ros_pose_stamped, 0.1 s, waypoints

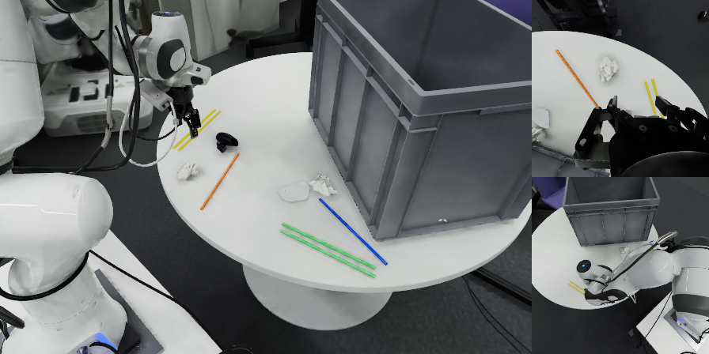R 492 349 95, -1 0 -100, 7 100 0, 80. Camera 1 -480 773, 52 52 -68, 70 -71 -1
pose: {position: {x: 0.4917, y: 0.3485, z: 0.0950}, orientation: {x: -0.035, y: -0.999, z: 0.002, w: 0.003}}
gripper: {position: 0.0796}

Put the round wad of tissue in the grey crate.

pose: {position: {x: 0.4419, y: 0.2993, z: 0.0950}, orientation: {x: -0.066, y: -0.998, z: -0.001, w: 0.001}}
gripper: {position: 0.0866}
